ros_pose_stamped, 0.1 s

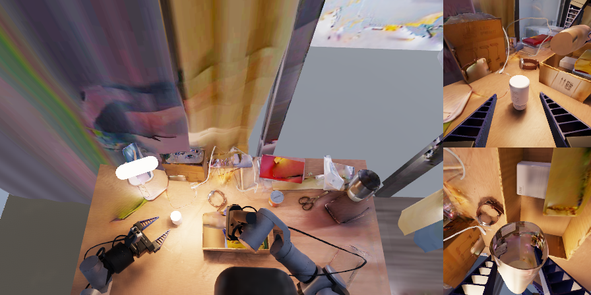R 381 34 127, 32 30 -90, -94 1 -33, 51. L 368 271 97, 70 -69 -18, -70 -71 0, 67. Camera 72 35 1328, 46 1 -89, 3 -100 0
right_pose: {position: {x: 0.3814, y: 0.0344, z: 0.1270}, orientation: {x: -0.703, y: 0.675, z: -0.010, w: 0.223}}
right_gripper: {position: 0.0513}
left_pose: {position: {x: 0.3684, y: 0.2709, z: 0.0972}, orientation: {x: 0.711, y: -0.293, z: 0.591, w: 0.243}}
left_gripper: {position: 0.0671}

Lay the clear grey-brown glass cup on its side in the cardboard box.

right_pose: {position: {x: 0.3810, y: 0.0350, z: 0.1186}, orientation: {x: -0.700, y: 0.678, z: -0.010, w: 0.222}}
right_gripper: {position: 0.0110}
left_pose: {position: {x: 0.3710, y: 0.2662, z: 0.0829}, orientation: {x: 0.713, y: -0.297, z: 0.587, w: 0.243}}
left_gripper: {position: 0.0672}
